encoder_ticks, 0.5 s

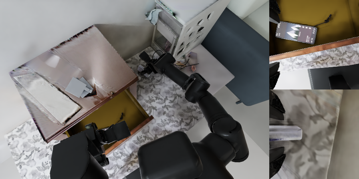R joints 136 -151 -144 -51 -37 49 8, 596 -332 30, 46 10 -88, 20 -98 0, 61. L joints 1 141 47 -140 82 48 -59, 255 163 500, 0 0 -100, -98 22 0, 82. Camera 176 53 1167, 27 -19 -94, -59 -81 0
3592,325,415,1470,1629,2608,2139,61,2059,3657,2583,450,2980,2597,1381,82

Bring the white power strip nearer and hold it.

3587,323,418,1475,1630,2610,2143,21,2059,3657,2583,450,2980,2597,1381,46
